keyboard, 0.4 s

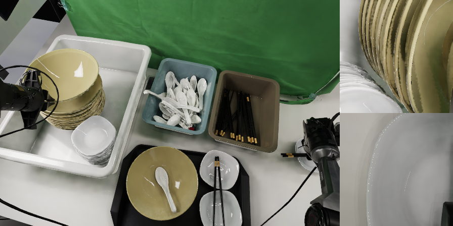R 486 728 235, 43 90 -1, 1 -1 -100, 23. L -344 513 318, -2 88 47, 9 -47 88, 3. Camera 774, -1 88 48, 100 1 0

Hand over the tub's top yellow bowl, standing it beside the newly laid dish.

R> a1 r14 L> d43 r39 s13 i6 e5 l3 x3
